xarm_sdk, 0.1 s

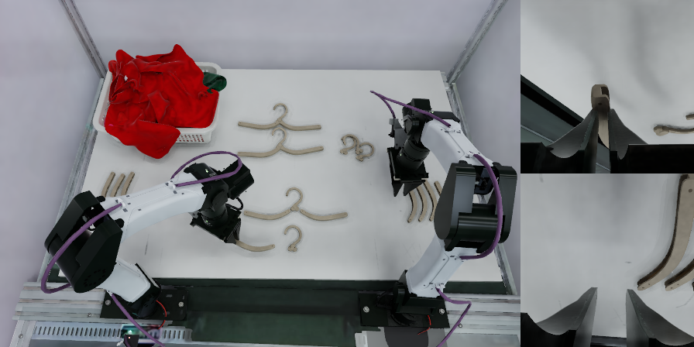R 293 -328 63, 2 -2 -100, 3 -100 2, 25. L 151 106 59, -3 0 -100, 87 -49 -2, 11. Camera -156 15 947, 48 2 -87, 3 -100 -1
right.set_servo_cartesian([292.6, -328.0, 63.5, 178.8, -1.4, 1.7])
right.set_gripper_position(228)
left.set_servo_cartesian([151.1, 105.5, 59.3, -178.7, 0.9, 61.0])
left.set_gripper_position(103)

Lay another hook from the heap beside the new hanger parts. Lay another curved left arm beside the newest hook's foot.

right.set_servo_cartesian([306.0, -352.1, 61.9, 179.8, -0.3, 7.0])
right.set_gripper_position(221)
left.set_servo_cartesian([148.7, 81.7, 55.7, -180.0, 0.1, 65.4])
left.set_gripper_position(0)
